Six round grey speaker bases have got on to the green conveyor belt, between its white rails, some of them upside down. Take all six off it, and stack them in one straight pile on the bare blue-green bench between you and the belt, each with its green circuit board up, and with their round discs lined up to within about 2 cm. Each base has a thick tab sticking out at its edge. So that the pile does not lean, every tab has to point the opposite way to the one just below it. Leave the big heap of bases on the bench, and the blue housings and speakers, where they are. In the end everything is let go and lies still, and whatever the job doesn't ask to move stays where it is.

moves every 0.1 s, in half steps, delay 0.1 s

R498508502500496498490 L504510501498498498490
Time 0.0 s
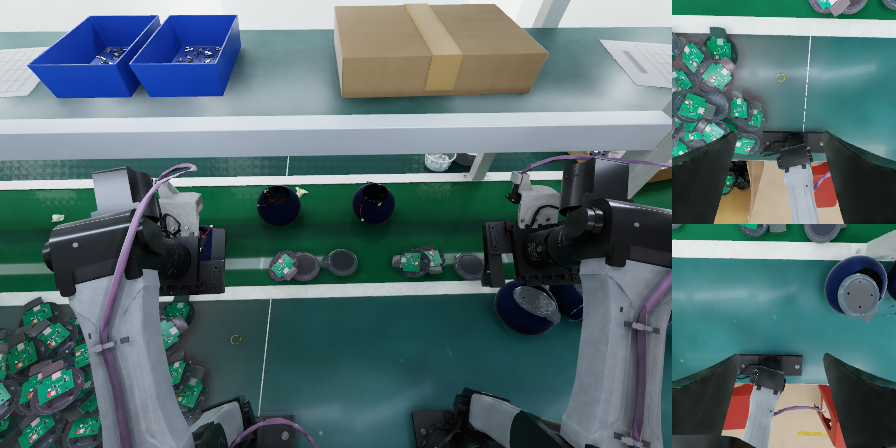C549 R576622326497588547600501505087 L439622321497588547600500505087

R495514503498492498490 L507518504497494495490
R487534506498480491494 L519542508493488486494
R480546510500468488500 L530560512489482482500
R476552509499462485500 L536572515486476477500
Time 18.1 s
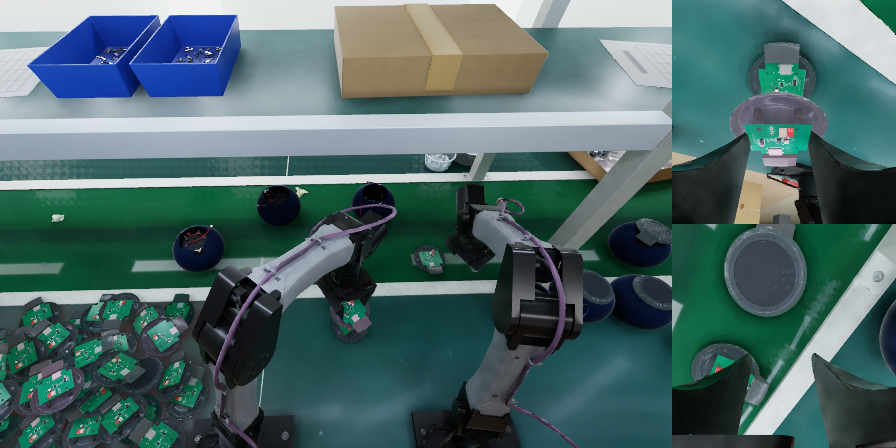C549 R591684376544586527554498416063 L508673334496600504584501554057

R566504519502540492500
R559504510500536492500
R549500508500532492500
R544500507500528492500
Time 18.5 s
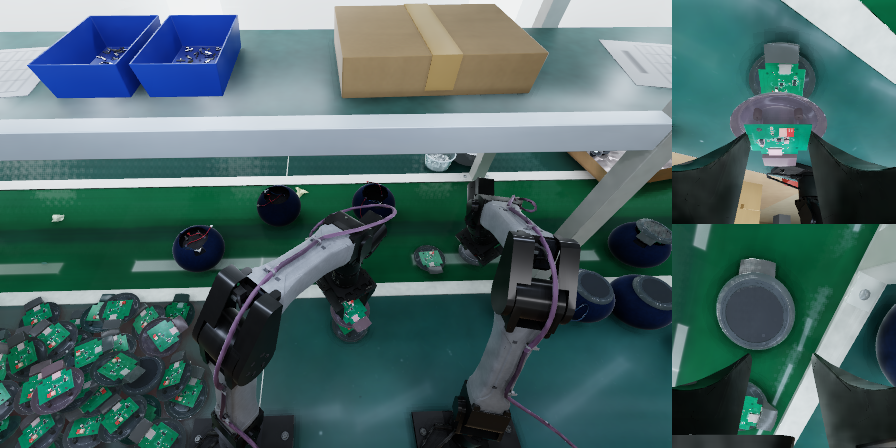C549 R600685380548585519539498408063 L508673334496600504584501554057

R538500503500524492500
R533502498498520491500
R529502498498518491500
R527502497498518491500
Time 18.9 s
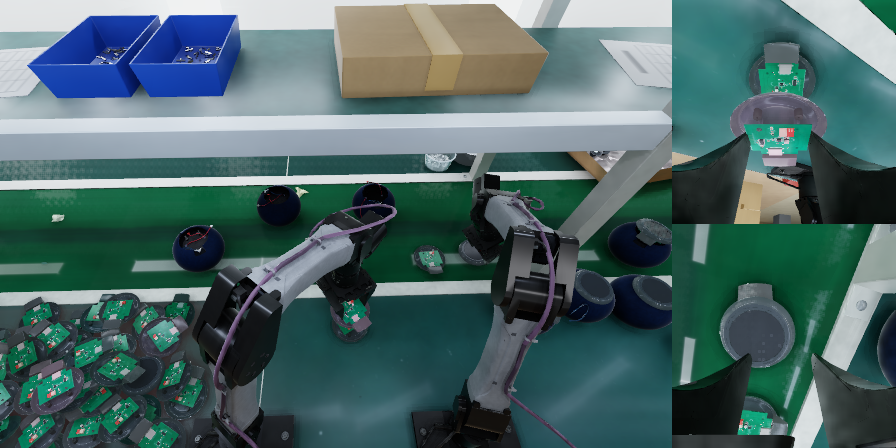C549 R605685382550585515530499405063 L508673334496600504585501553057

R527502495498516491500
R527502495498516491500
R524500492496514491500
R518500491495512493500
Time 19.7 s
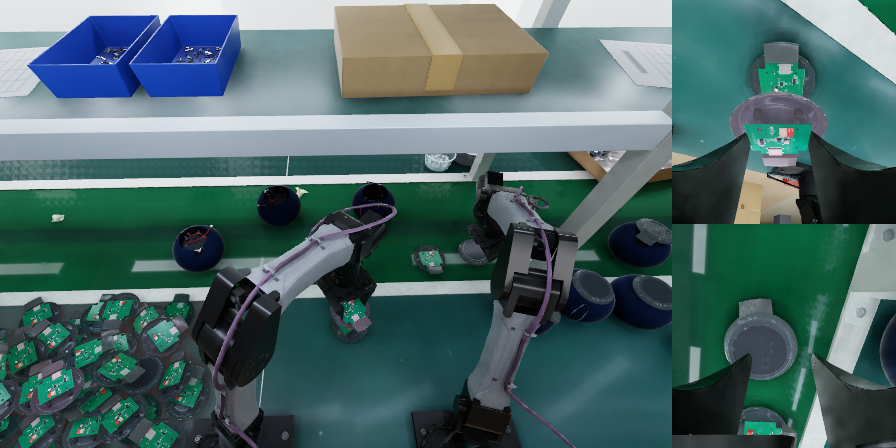C549 R608685384552585511523499403063 L508673334496600504585501553058

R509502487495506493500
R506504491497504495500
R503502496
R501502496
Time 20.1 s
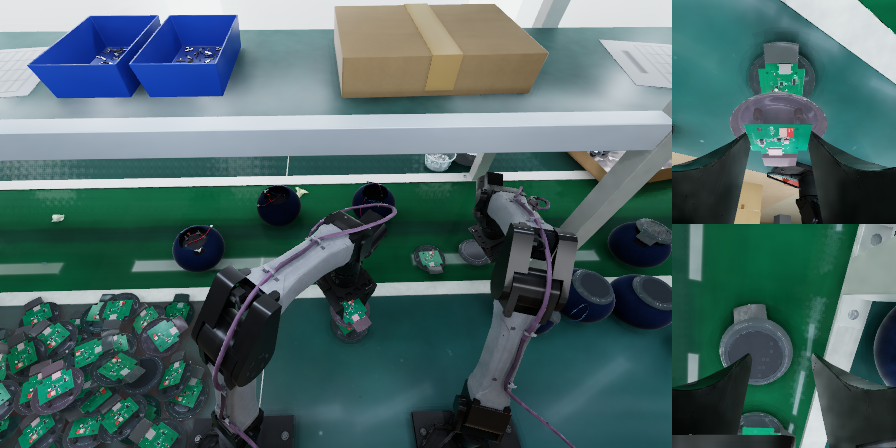C549 R609685382555583509521497402063 L508673334497600504585501553058

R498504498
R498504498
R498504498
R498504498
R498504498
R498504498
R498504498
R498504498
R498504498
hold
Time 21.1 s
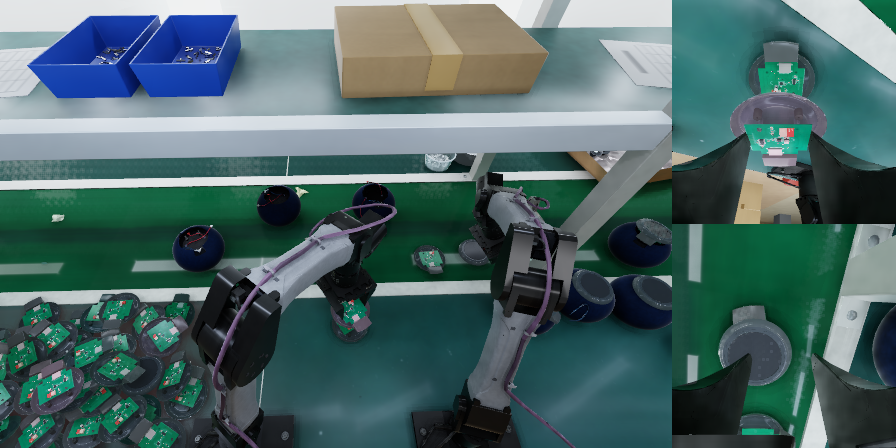C549 R609685382555583509520496402063 L508673334497600504585501553058

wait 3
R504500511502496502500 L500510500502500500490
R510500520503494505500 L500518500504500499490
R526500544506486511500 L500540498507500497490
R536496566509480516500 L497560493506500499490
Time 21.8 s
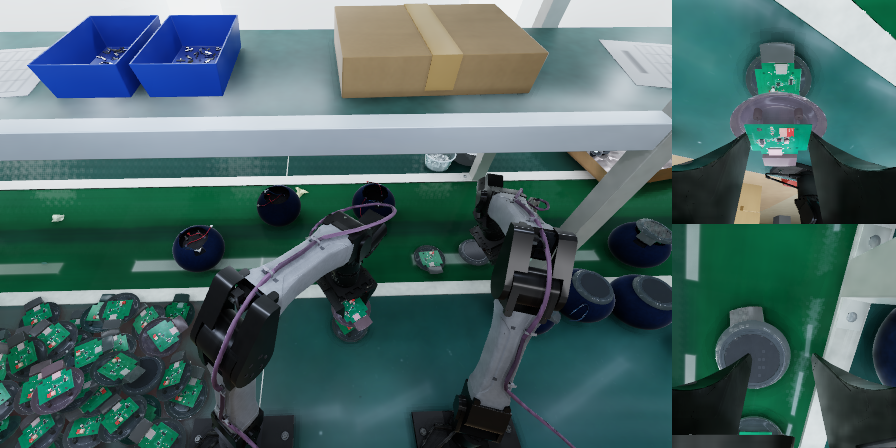C549 R610687382554584508521495402063 L509673335499600507585497553058

R530486565511482514500 L493558486
R521494557509482514500 L489558486498500508490
R512502551507482514500 L489556492499498506490
R510506545506484513500 L487552491498498508490
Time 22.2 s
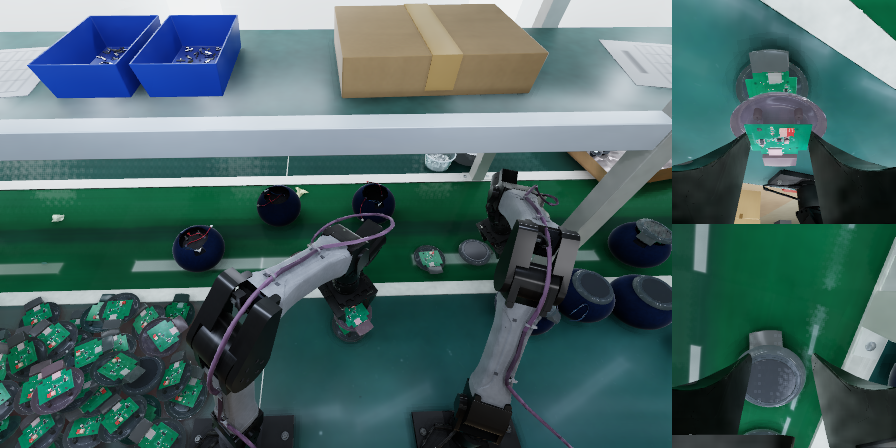C549 R616688390548587513527499404063 L510679335501600510585494552058

R504510531502488511500 L485548491494498511490
R499508524500492508500 L487544491494498511490
R497506518501494506500 L487546493494498511490
R497504516501496504500 L487548493491498513490
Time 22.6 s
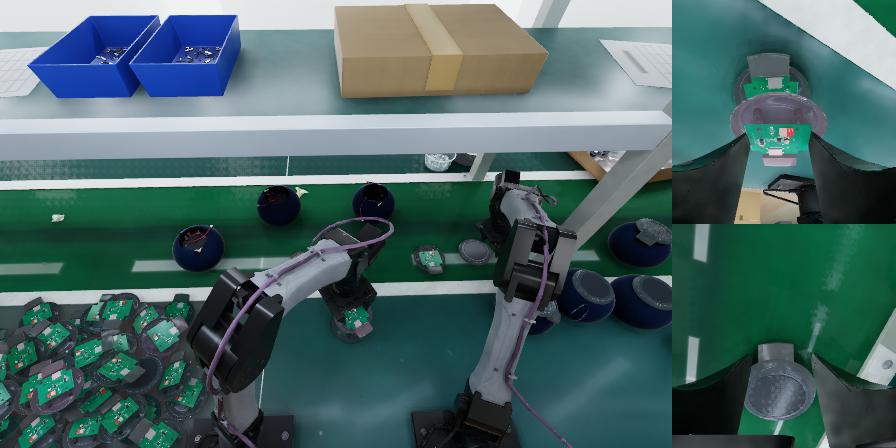C549 R618693392543589513531499405063 L510681334502599510585493552058

R497500516 L485550491491498515490
R499500516 L485548491491498513490
R499500516504496503500 L485546491491498513490
R499506516501496504500 L485546491491498513490
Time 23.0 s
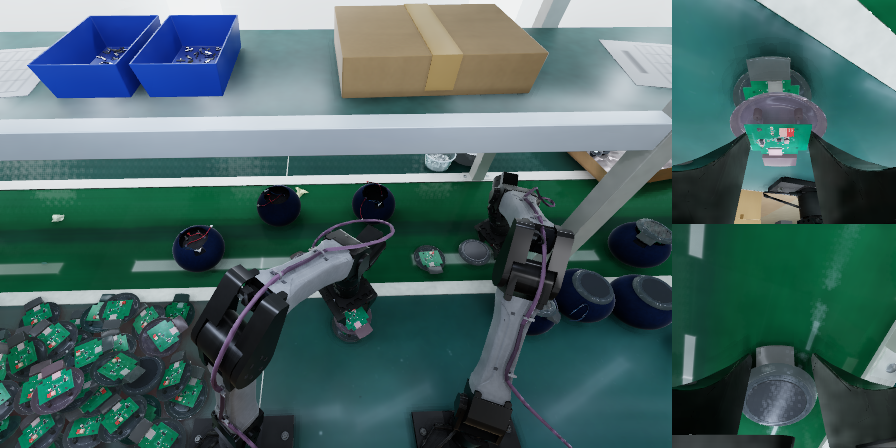C549 R617695392543590512532498405063 L510683334500600509585495552058

R499504516 L485544493491498513490
R497500514 L487540493494498511490
R496500509 L487536493494498509490
R496502509 L487534493494498509490
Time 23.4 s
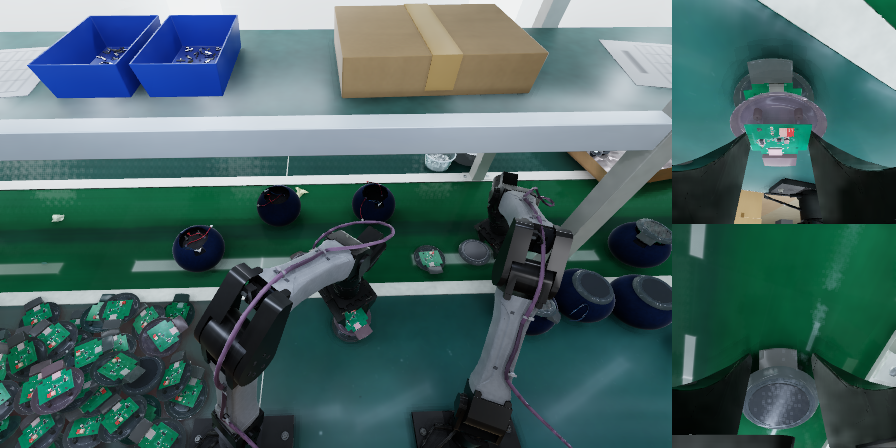C549 R618695393543590513532498405063 L510684334499600507585497552058

R496500509 L487534493494498509490
R496502509 L487530493496498509490
R496500507 L491522494496498507490
R497500504 L494510499
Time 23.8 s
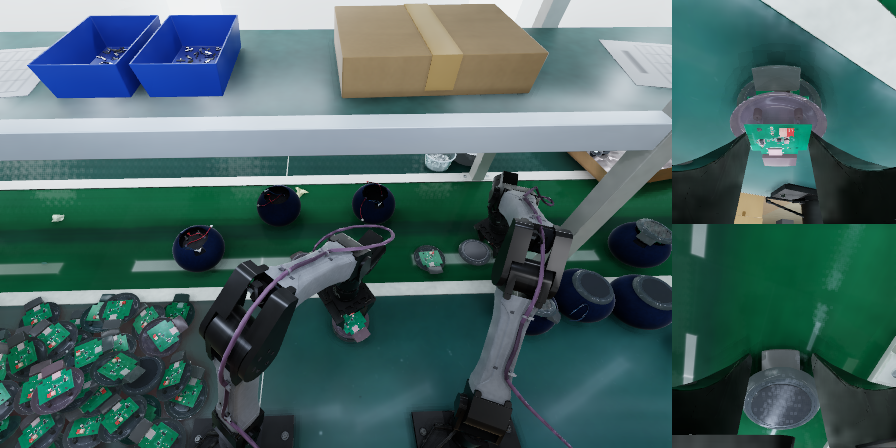C549 R618695394542590513533499405062 L509688334496600505585501552058

hold
hold
hold
hold
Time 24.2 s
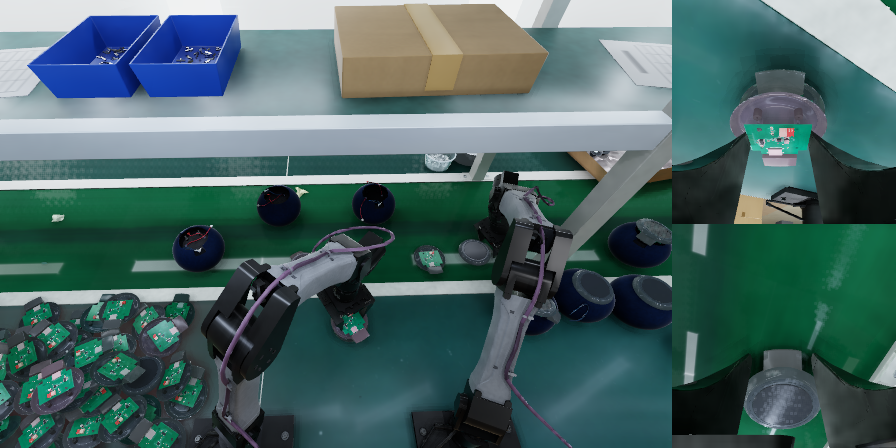C549 R617695394541590514533499406062 L509689334495600505585502553058

R498500500500500500461 L500500498500500500524
R498500502500500498461 L500500498500500500524
R500500500500500498478 L500500498500500500517
R500500498498500498486
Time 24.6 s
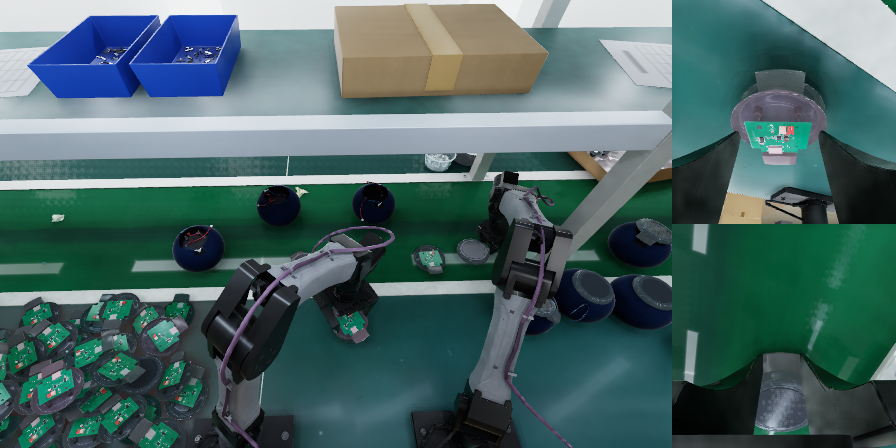C549 R617696394540590514533500406038 L509689333495600505585502553080

R502500498498502498486
R502500498500502498486
R502480498503502496490 L502478500507500495500
R502460498507502495490 L502454502512500490500
R500426500513502494490 L503422505520500480500
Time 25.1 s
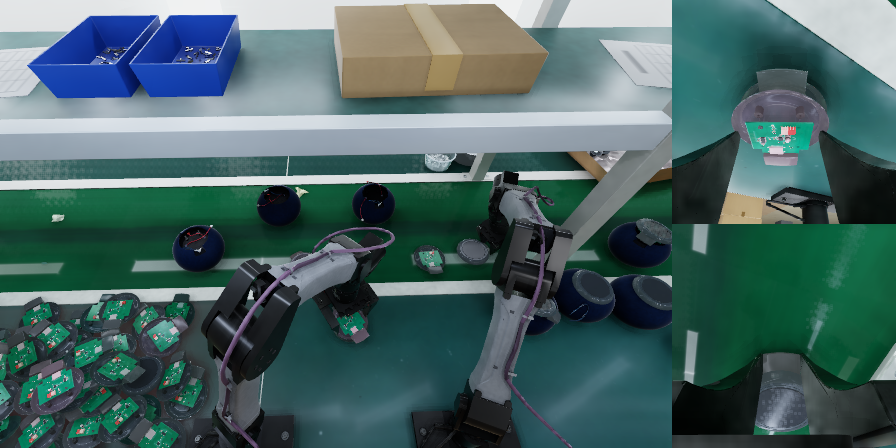C549 R617696394540590514533500406038 L508689333495600505585502553081

R498392500522502492490 L506394509528500471500
R477376502527502499490 L508406512521498465500
R456368508530500504490 L509430514509498465500
R453396509525500507490 L507462505499500473500
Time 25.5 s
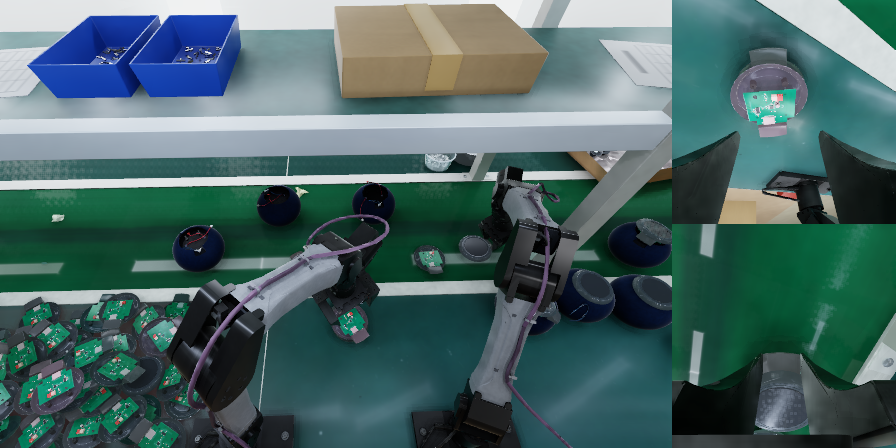C549 R617688394541589518533504406038 L510676334507598517584484552081

R429428506521498516490 L505470507495500473500
R411448505518498524490 L509462508496502467500
R399448505519498528490 L510454510497502463500
R417444508520498522490 L509458506498504467500
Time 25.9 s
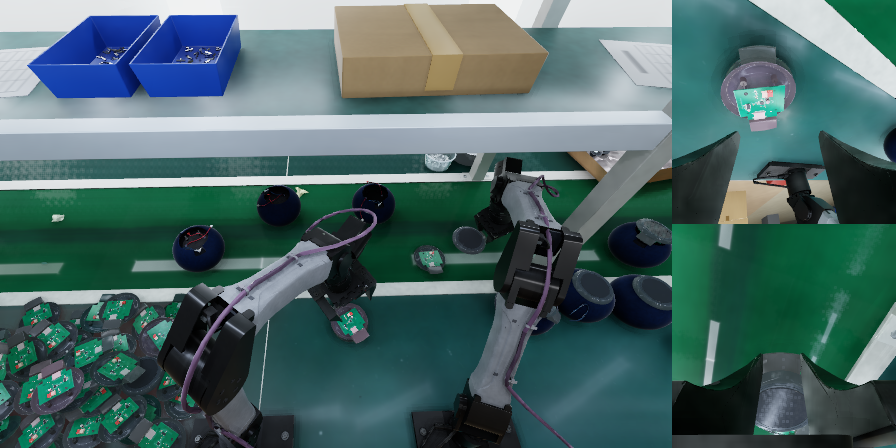C549 R608681395535591524533512406038 L511674336518597516580476555081

R415436506522498525490 L511458504496504467500
R412436501521498527490 L511456506497504465500
R400436499520498531490 L513452509498504461500
R416440500519498526490 L509456504498504467500
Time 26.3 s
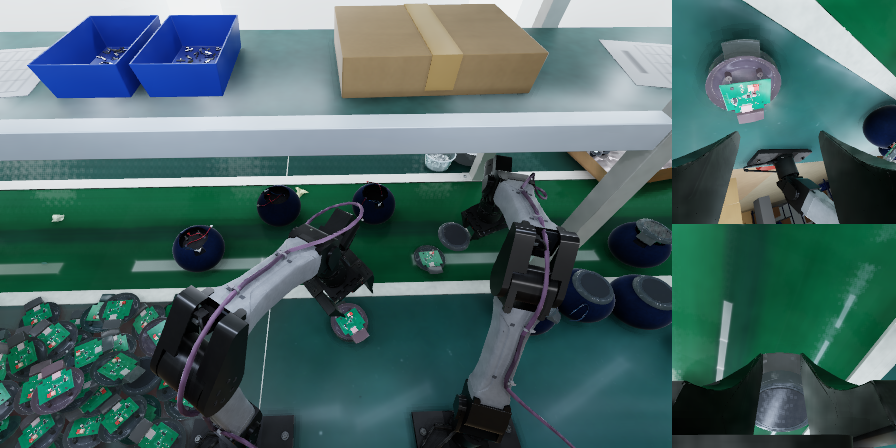C549 R596679395524593529533520408038 L512670338531594513575467557081

R413440497521498529490 L509454504499504465500
R410440492520498531490 L511452506499504463500
R401436495522498535490 L510448510498504459500
R395428494525496538490 L513442509499504455500
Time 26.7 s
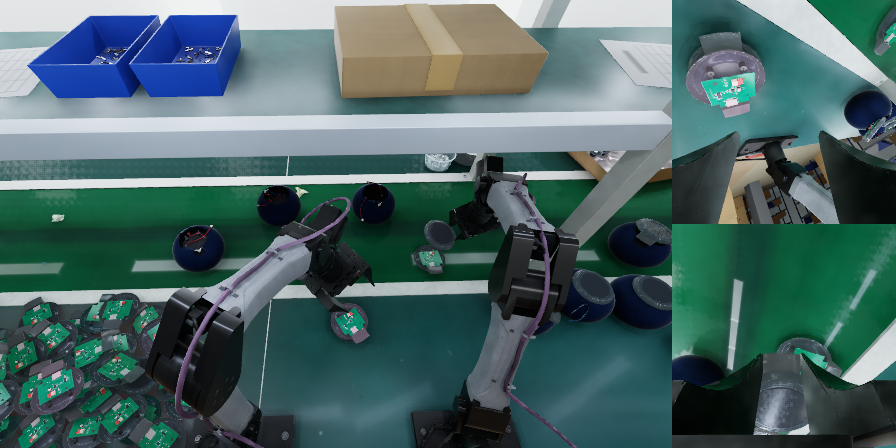C549 R584676394512594532531527409038 L513667340544589511569458559081

R394428487527496540490 L515440507497504453500
R405430485525496538490 L514442503498504457500
R405430475522496541490 L513438505497504455500
R404430469524496543490 L513436507496502450500
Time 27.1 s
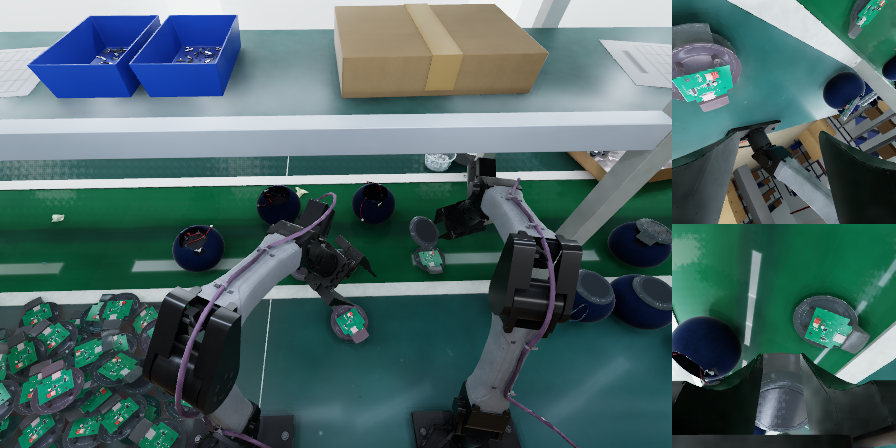C549 R571672392496592540527539412038 L515663342560580510560447560081

R416436469521496539490 L511440506497500455500
R420432460520494541490 L510438502493500454500
R420432452522494543490 L511434504491500451500
R430436453519494538490 L507438504492500456500
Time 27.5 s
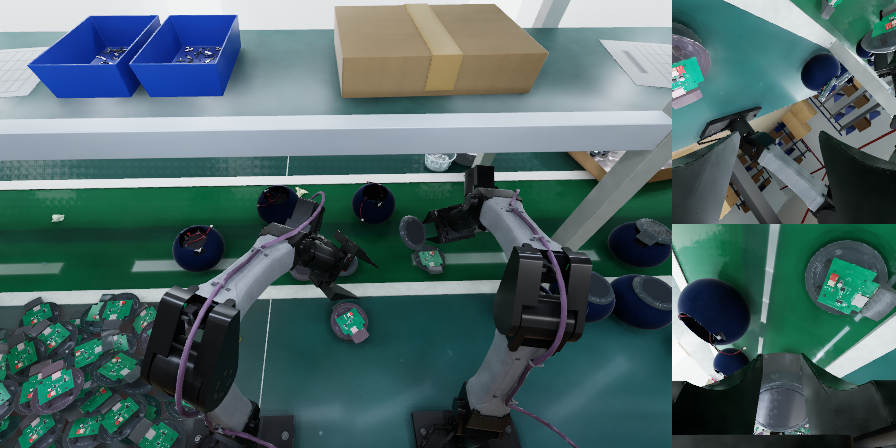C549 R561668387480587546520550416038 L517658345574566510548437562081

R431432446520492541490 L508438502490502455500
R433432438522492543490 L507438504489502453500
R443440440519492538490 L504444503490502457500
R448436435519492540490 L502448498486502458500
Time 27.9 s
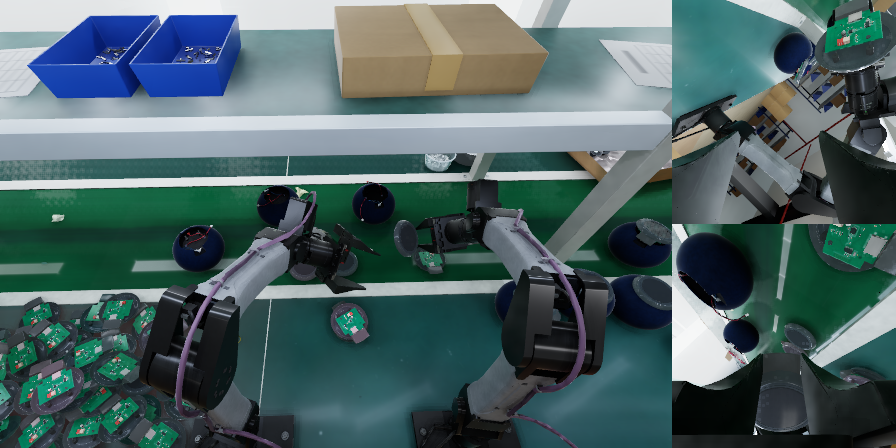C549 R553664379466578552512558420038 L520652348586550511534429562081

R451438427520492543490 L502448500486502458500
R457442428517492540490 L498452500485502462500
R461440427517492540490 L499460496482504468500
R467442428517492540490 L502468492483506474500
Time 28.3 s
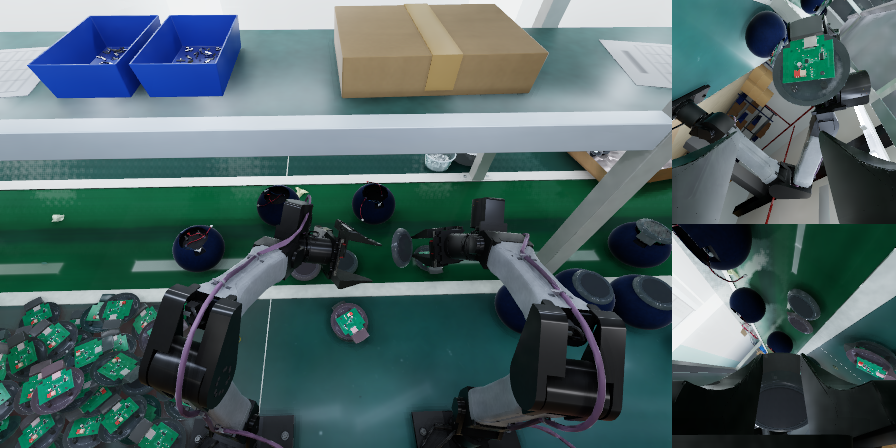C549 R547659369452568556504565424038 L522646349593534511520425563081

R470446427517492538490 L504472493484508478500
R474452444514492531490 L502482492485508485500
R477456451513492529490 L504488489488508489500
R480462455513492527490 L507490487493508493500
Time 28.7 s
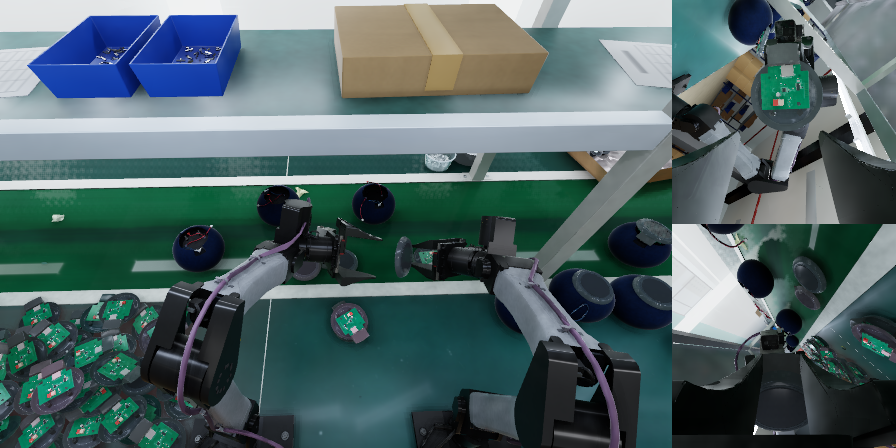C549 R544655361442557558495569428038 L523643350596526509514426566081

R482464456513492527490 L507490487495510495500
R483464460511492525490 L509492487497510495500
R485466462510494522490 L509490487499510496500
R485466464510494520490 L509486487499510494500
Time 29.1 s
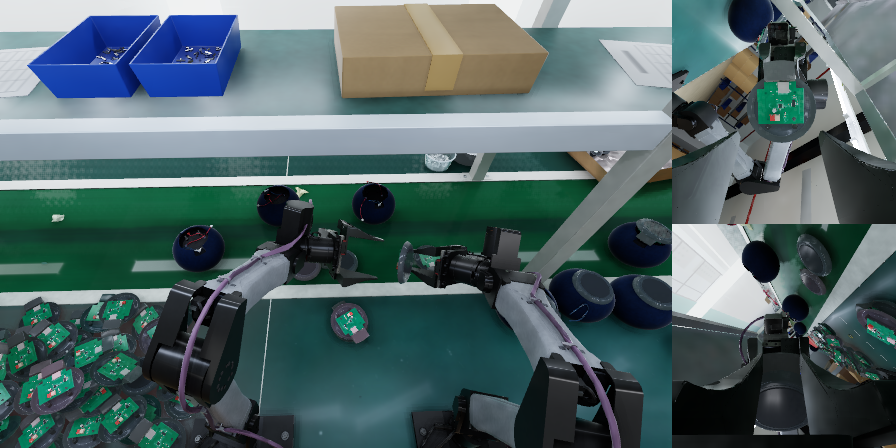C549 R542654356436549560489571430038 L524644349596526508514428568081

R488468469509494516490 L506484489501510494500
R487470471512492523490 L510484490501510494500
R489472471516492532490 L514484489501512494500
R488476469512492531490 L512484490501510494500
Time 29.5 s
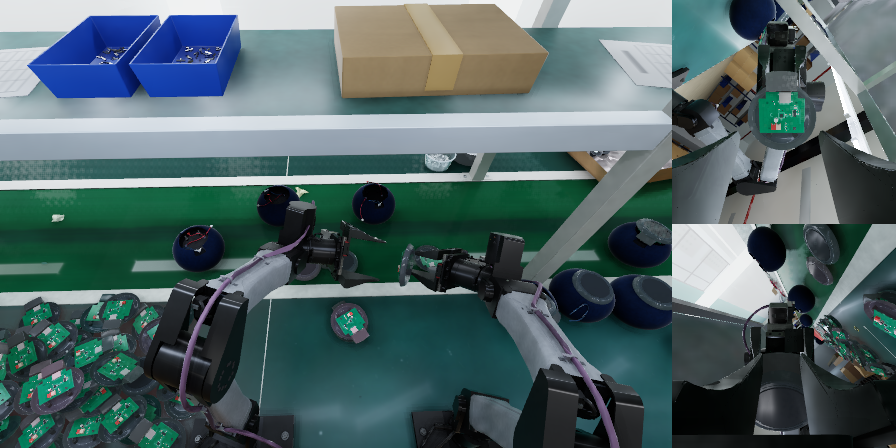C549 R542652355433541562485574434038 L525644348596526506515429569081

R486476469505490527490 L507480493503510495500
R487474475506490524490 L503476496505508493500
R490476478505492517490 L503476496505508493500
R492482478502494513490 L503476496505508493500
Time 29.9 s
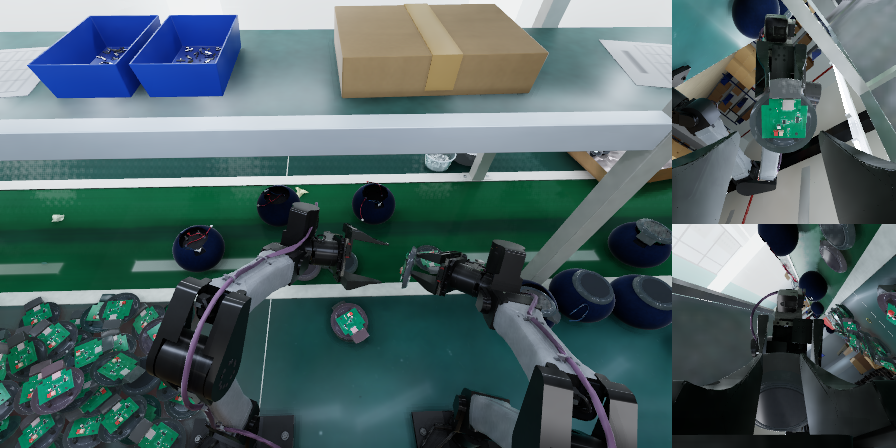C549 R541651353428531562478574437038 L526645348596526505516430569081

R494486480502494509490 L503476496505508493500
R495486483505494507490 L502478498505506495500
R495486483505494505490 L502482500505504497500
R494486487504496503490 L500490500
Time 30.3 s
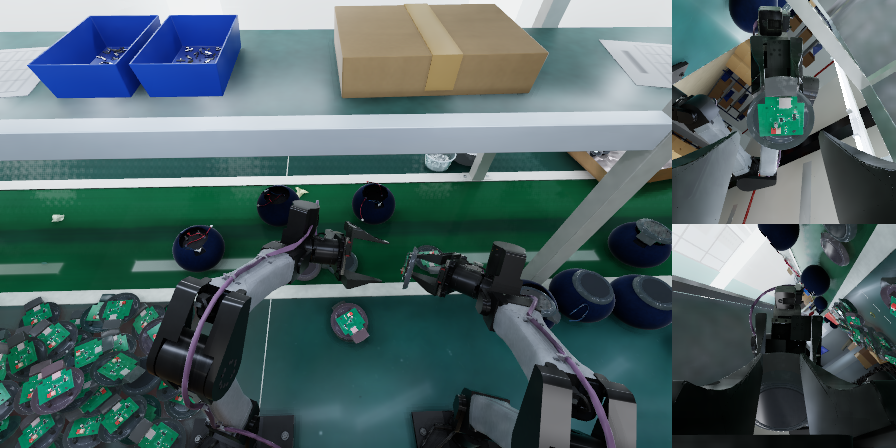C549 R541650352426529561476573436038 L526643348597524503516429568081

R496488491
R499494496
hold
hold
